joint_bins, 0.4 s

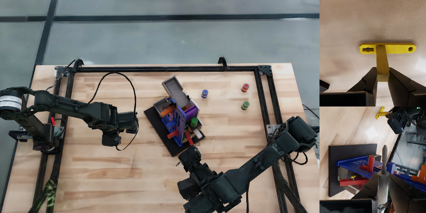R joints 35 115 99 -73 53 -7, -102 -64 206, 66 47 -59, 42 41 81, 11. L joints 5 94 48 -40 -21 105, 88 194 48, 36 -5 -93, 15 99 1, 12. Camera -310 11 1041, 43 1 -90, 0 -100 -1

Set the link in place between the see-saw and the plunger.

128 128 128 128 128 128 0 126 119 141 109 128 123 0
